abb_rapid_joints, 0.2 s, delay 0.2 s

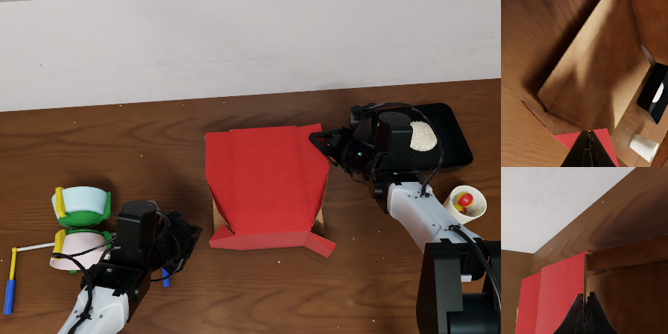R joints -2 111 71 9 -43 46, 515 -161 165, 67 64 -38, 1 -51 -86, 2. L joints -16 82 45 -10 22 -72, 345 96 124, 52 -52 -68, 52 -44 73, 0. Camera 69 3 896, 47 -3 -88, -8 -100 -1
T_ROB_R: MoveAbsJ [-1.6,111.0,70.8,9.1,-42.7,45.8], vmax, fine, tool0;
T_ROB_R: g_MoveTo 2.4;
T_ROB_L: MoveAbsJ [-16.0,82.1,44.5,-10.0,22.4,-71.7], vmax, fine, tool0;
T_ROB_L: g_MoveTo 0.0;

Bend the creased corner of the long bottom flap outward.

T_ROB_R: MoveAbsJ [-1.6,111.0,70.8,9.1,-42.7,45.7], vmax, fine, tool0;
T_ROB_R: g_MoveTo 0.0;
T_ROB_L: MoveAbsJ [-15.9,79.6,57.0,-28.1,24.6,-64.0], vmax, fine, tool0;
